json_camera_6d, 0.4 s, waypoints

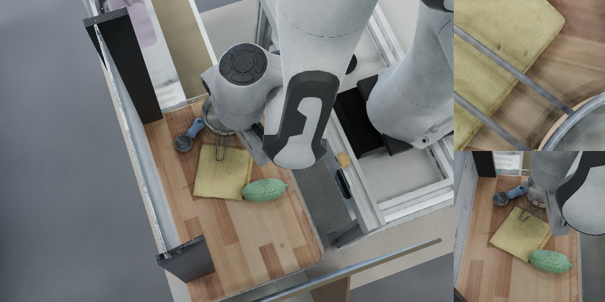R 22 -45 1010, -1 29 96, -54 -81 24, 5. Camera 980, 0 -30 -95
{"arm": {"position": [0.022, -0.045, 1.010], "rotation": [-0.843, 0.512, -0.163, -0.537, -0.808, 0.241], "gripper": 0.005}}

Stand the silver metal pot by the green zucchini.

{"arm": {"position": [0.030, -0.054, 0.953], "rotation": [-0.843, 0.513, -0.161, -0.538, -0.804, 0.252], "gripper": 0.000}}
